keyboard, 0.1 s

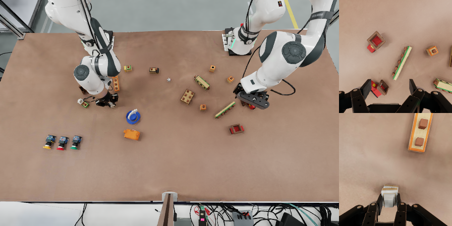R -391 903 381, 0 100 -1, 92 1 40, 31. L 363 725 323, 0 100 0, -88 0 48, 78. Camera 928, -2 94 33, 100 2 0

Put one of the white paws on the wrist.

R> x27 L> x1
